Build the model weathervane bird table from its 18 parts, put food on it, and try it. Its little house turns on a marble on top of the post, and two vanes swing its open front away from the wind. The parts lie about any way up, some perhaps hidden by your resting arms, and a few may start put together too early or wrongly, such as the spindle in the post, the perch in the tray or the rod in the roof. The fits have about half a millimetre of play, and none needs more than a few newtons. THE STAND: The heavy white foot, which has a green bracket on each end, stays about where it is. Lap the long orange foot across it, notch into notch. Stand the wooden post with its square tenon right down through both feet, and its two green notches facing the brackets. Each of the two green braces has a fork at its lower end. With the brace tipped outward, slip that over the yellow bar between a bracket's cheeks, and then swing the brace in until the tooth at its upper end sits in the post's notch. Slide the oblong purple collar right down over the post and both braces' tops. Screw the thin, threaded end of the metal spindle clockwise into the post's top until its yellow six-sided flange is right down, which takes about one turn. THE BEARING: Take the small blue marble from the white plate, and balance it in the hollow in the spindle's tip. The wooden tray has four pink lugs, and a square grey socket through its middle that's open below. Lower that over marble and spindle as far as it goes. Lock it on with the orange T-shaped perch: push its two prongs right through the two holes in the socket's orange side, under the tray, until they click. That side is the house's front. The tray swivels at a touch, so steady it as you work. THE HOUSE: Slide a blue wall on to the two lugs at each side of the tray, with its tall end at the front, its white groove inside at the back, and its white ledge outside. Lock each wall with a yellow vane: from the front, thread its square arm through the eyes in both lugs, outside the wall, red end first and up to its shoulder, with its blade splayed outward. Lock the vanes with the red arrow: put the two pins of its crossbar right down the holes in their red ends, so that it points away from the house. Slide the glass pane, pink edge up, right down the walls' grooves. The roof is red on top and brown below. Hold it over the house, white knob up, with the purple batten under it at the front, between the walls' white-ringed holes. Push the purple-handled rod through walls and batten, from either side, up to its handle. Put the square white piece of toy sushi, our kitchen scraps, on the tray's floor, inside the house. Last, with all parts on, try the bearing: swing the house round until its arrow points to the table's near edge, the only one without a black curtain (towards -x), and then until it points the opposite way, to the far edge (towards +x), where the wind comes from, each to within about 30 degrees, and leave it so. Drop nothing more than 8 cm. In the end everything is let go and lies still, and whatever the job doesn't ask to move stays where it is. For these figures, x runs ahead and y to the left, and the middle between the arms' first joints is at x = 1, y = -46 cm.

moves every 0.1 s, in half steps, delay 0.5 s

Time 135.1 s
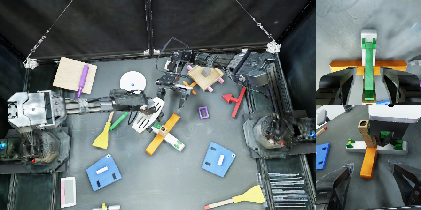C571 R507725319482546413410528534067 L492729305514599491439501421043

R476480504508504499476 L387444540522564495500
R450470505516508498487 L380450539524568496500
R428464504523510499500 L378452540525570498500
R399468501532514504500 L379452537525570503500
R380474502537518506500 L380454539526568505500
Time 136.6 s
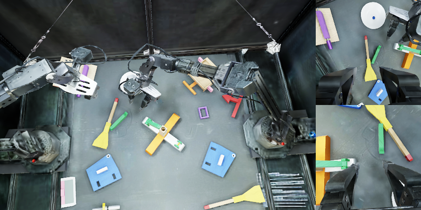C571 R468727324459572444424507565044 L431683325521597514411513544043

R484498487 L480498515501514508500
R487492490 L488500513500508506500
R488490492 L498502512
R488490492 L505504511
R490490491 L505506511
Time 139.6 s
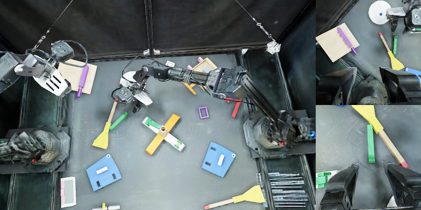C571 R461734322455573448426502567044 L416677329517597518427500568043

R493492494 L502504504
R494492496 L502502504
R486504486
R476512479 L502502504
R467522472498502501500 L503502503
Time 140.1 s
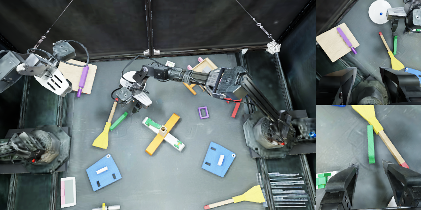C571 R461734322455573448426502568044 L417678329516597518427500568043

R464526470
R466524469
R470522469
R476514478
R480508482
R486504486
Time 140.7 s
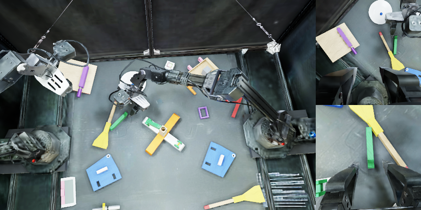C571 R457739319455573448427503568044 L417678329516597518427500568043

R487500490
R492500490
R494500492
R495502489
R494500492
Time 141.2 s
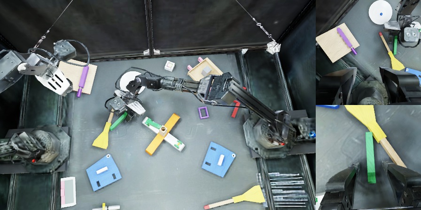C571 R453743315455573448427503568044 L417678329516597518427500568043

R495500489
R496500491
R496500491
R496500491
R496500491
R496500491
R496500491
R498500494
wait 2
R502502499499500503482
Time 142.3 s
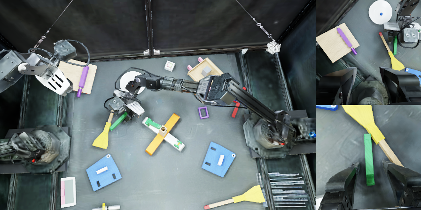C571 R453743315454572449427503569044 L417678329516597518427500568043

R504504498499498503482
R503506503498500501489
R504504505
R506504504500500500473
R505504507500500500474
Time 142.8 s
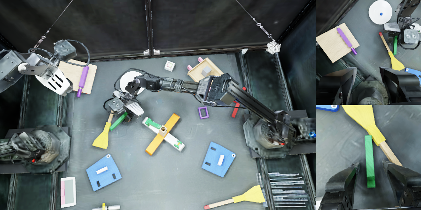C571 R452743314454572448427502569036 L417678329516597518427500568043

R505504507502500499487
R506504508502500499487
R506504508502500499487
R504504505
R505504507
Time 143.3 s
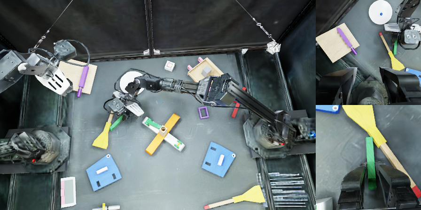C571 R452743313453571447427502568013 L417678329516597518427500568043

R506506508
R506504508
R506506508
R506504508
R506506508
R506504508
R506504508
R506504508
R506504508
R506504508
R506504508
R504504505
R504486505
R505468507
R508446494504498498490
R507424480504496500490
R512408439514486503490
R522412400523478503490
R537416374535466505490
R547420368543458504490
R562426394552450505490
R573434420556444505490
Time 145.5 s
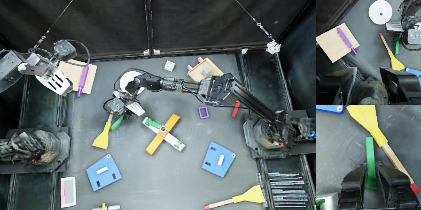C571 R454737311457575449425501566013 L417678329516597518427500568043

R576440449559440506490
R578446468557438507490
R581452475557436507490
R580452478557436507490
R578458485556434505490
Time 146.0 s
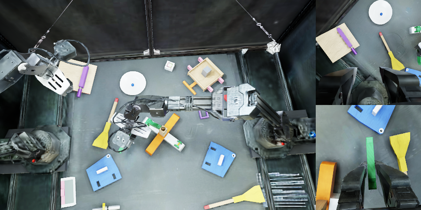C571 R466725285472589465407484533013 L417678329516597518427500568043

R578460490554434506490
R578472516552436505490
R573476535550436505490
R563490565545444505490
R558502584538452504490
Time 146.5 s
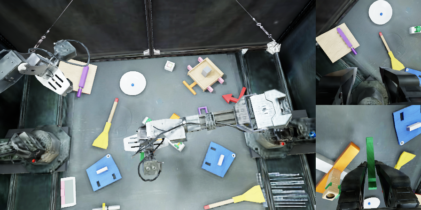C571 R483717279480598494406479474013 L417678329516597518427500568043

R548510586529464503490
R539514584522474502490
R530522552513488501490
R529528523507496501490
R524524501
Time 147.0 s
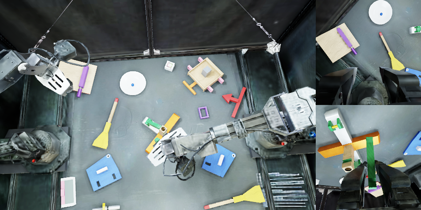C571 R499713286474595518431495428013 L417678329516597518427500568043

R517518495
R509508496
R503504497
hold
hold
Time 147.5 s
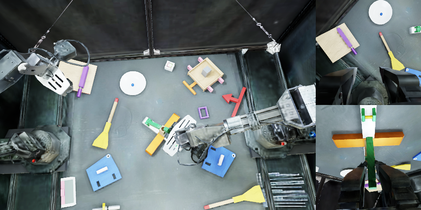C571 R506718295471593524439502421013 L417678329516597518427500568043

hold
hold
hold
hold
hold
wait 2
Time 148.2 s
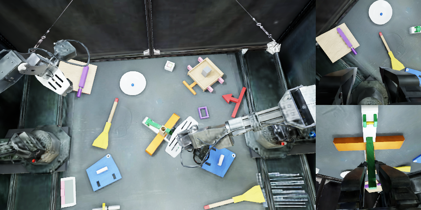C571 R507719294471592524440502420013 L417678329516597518427500568043

R504504498
R504506494
R505508491
R505508491501500502490
R504506494
R505506496
hold
R500500500
R499500498
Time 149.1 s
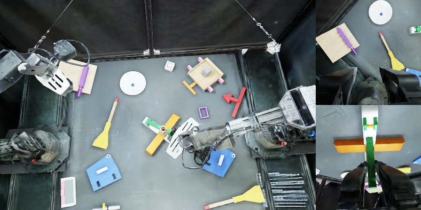C571 R508720293471592525439502421013 L417678329516597518427500568043

hold
hold
hold
hold
R502500499499500503490
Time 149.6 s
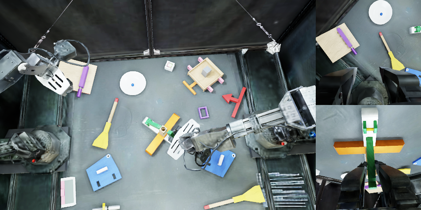C571 R508721293470592525439502420013 L417678329516597518427500568043

R503502497
R503502497
R503500497
hold
R502500499
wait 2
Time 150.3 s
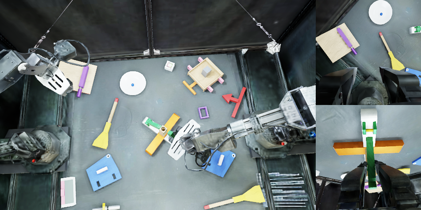C571 R508722292470592524439501420013 L417678329516597518427500568043

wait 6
R500502500
R503504497
R503506497
R503504497
R504506498
R504506498
R507508495
R508510492
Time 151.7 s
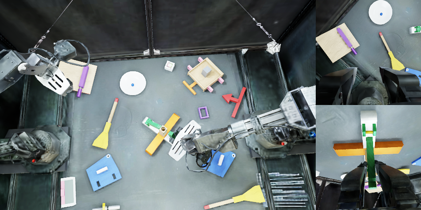C571 R509722292469592524439501420013 L417678329516597518427500568043

R510514492
R510514492
R507510495
R504508498
R502506499
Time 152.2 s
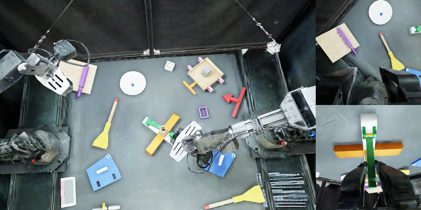C571 R510723291469592524439501420013 L417678329516597518427500568043

R499504498
R501504497
hold
hold
R500504500
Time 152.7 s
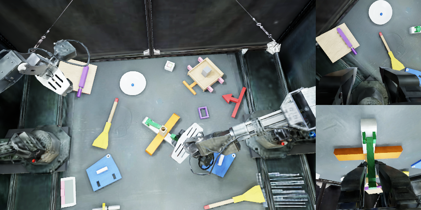C571 R511724290469592525440501420013 L417678329516597518427500568043

R502504499
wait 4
R498502501496500495490
R498502505493502488490
R494504507485502480490
R492508508481502475490
R491510510478504472490
R490508508477504471490
R492510508478504472490
R492510508478502472490
R494510507481502475490
R495510504483502479490
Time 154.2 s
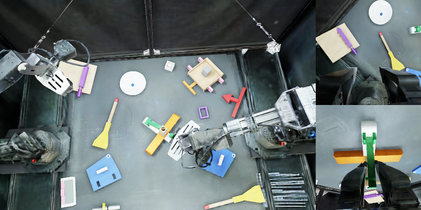C571 R510726291481597515440501420013 L417678329516597518427500568043

R497506503487502484490
R497504503490502487490
R499504503494500490490
R500504500494500492490
R499502503496500495490
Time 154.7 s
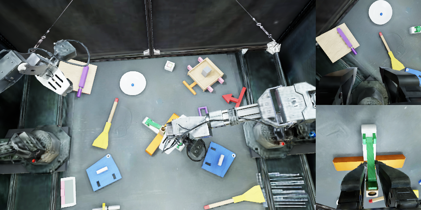C571 R509728292500600501439501420013 L417678329516597518427500568043

hold
hold
hold
R501500502497500499532
R500498500500500500532
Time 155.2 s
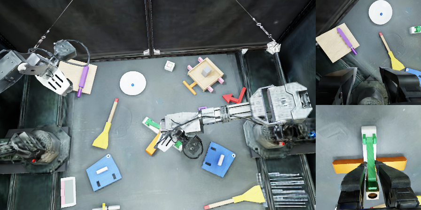C571 R508728293507600497439502421013 L417678329516597518427500568043

R500498500500500500525
R499496503501500502506
hold
hold
hold
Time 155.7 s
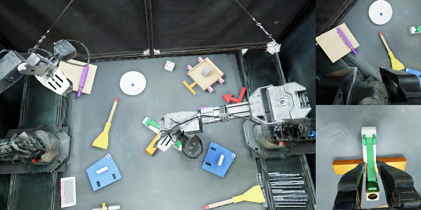C571 R508729292507600496439501421038 L417678329516597518427500568043

R499482503
R497464503
R495436504
R489412505
R525414518500510504522
R563426532498520501522
R598448548495530498512
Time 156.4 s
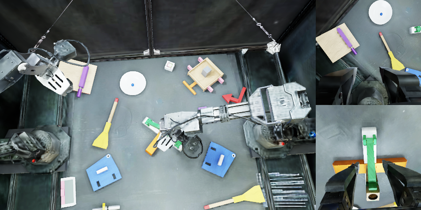C571 R509728293509600496439502421044 L417678329516597518427500568043

R616468560494538496500
R619486568491546495500
R617498575491548493500
R599516583489552494500
R581532588489556494500
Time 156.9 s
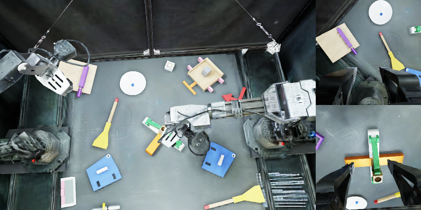C571 R518714296509599494433502425065 L417678329516597518427500568043

R554546584489554494500
R533550580489550494500
R514554566491540493500
R507556553491534495500
R503552529494522496500
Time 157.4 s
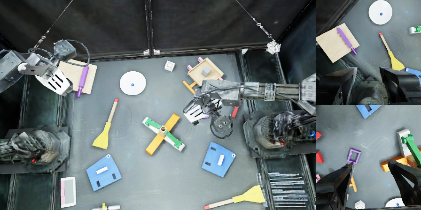C571 R541714313510598484411501454065 L417678329516597518427500568043

R502548510497512497500
R503536497497506497500
R504526494
R505516496
R506512498
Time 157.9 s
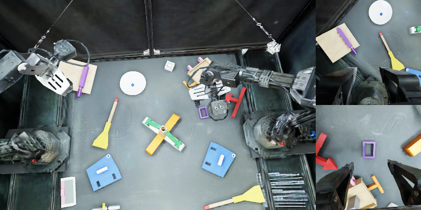C571 R545724326506597476402502480065 L417678329516597518427500568043

R504508498
R505508496
R503506497
R503506497
R504504498
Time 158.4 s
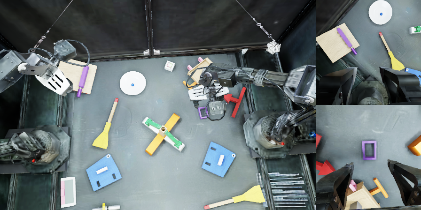C571 R545729326506597476402502482065 L417678329516597518427500568043

R503506497
R503506497
R503506497
R504506498
R503506497
R503506497
R502504499
R502504499
R504504498
R502504499
R502504499
hold
hold
R504504498
R504502498
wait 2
R502504499
R500516496
R501532493
R503544490
R499552487
R499550487
R499546487
R500534489
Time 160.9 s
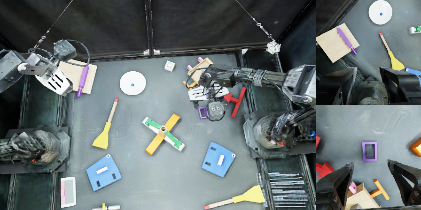C571 R545732326507597475401502483065 L417678329516597518427500568043

R500526489
R501518491
R501512493
R502508495
R503504497
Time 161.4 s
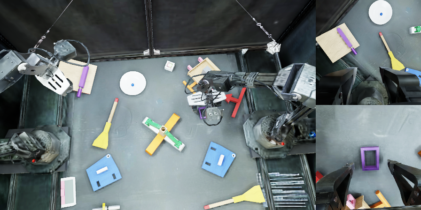C571 R545741324507597475401503484065 L417678329516597518427500568043

R501502497
R503504497
hold
R501502497
hold
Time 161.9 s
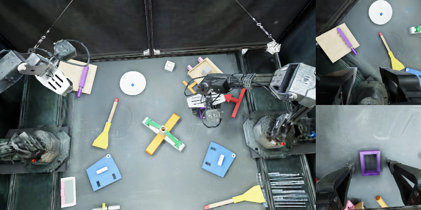C571 R545743323507597475401503484065 L417678329516597518427500568043

R501502497
hold
hold
R501500497500500500460
R501500497500500500460
R501502497499498498460
R499500498500498500464
R501500497500500500464
R499500498500498500464
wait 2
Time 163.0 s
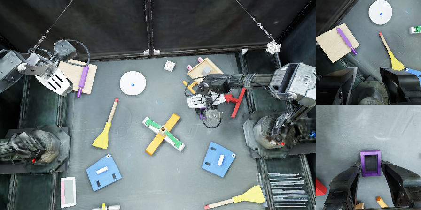C571 R546744323507597475401503484036 L417678329516597518427500568043

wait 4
R499486498
R502472499
R498444496
R494424500503496503490
R486406482502482506490
R481396465500470506490
R462390449500458506490
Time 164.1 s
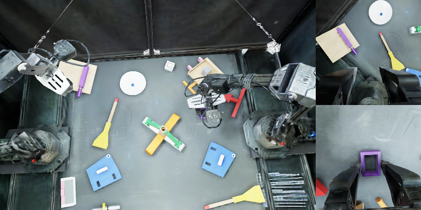C571 R547743322509596474402504483036 L417678329516597518427500568043

R446390442502450506490
R422402441502448506490
R405414444502450506490
R391436452502454504490
R381448458502458504490
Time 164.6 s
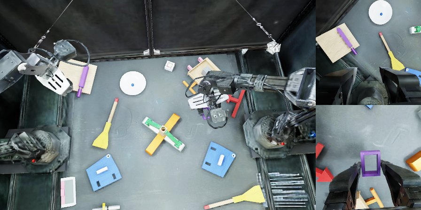C571 R544725316512596475406503467036 L417678329516597518427500568043

R385464467502466504490
R392472473502472504490
R408478482502478504490
R419482486502482506490
R433490491502486506490
